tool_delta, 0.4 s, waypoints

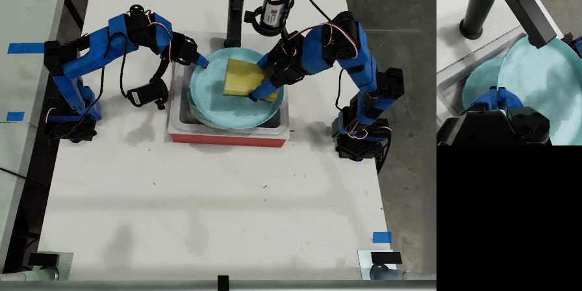R 76 439 284, -64 76 9, 13 0 99, 43. L -20 496 351, 63 77 11, 65 -45 -61, 3. Camera 669, 1 94 34, 100 -1 0

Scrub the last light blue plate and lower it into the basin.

R501498500500500500498 L501501497499501501497
